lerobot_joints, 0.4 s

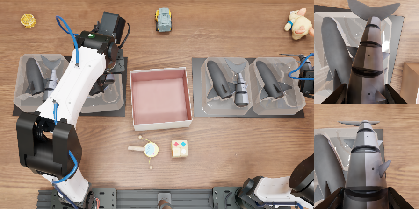R joints -34 93 67 -34 -14 -29, 357 -447 157, 55 -9 -83, -5 -100 7, 42. L joints -15 106 89 -59 -13 -20, 399 182 152, 28 15 -95, 13 -98 -12, 39. Camera 28 38 907, 31 -2 -95, -1 -100 1
{"right_j1.pos": -34.3, "right_j2.pos": 92.7, "right_j3.pos": 67.2, "right_j4.pos": -33.6, "right_j5.pos": -14.3, "right_j6.pos": -28.7, "right_grip.pos": 46, "left_j1.pos": -15.1, "left_j2.pos": 105.7, "left_j3.pos": 89.0, "left_j4.pos": -59.4, "left_j5.pos": -13.2, "left_j6.pos": -20.3, "left_grip.pos": 42}

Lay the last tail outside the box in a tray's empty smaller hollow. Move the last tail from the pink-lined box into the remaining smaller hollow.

{"right_j1.pos": -36.0, "right_j2.pos": 96.1, "right_j3.pos": 60.6, "right_j4.pos": -30.5, "right_j5.pos": -13.4, "right_j6.pos": -33.0, "right_grip.pos": 0, "left_j1.pos": -15.9, "left_j2.pos": 107.2, "left_j3.pos": 80.3, "left_j4.pos": -55.5, "left_j5.pos": -12.2, "left_j6.pos": -21.8, "left_grip.pos": 0}
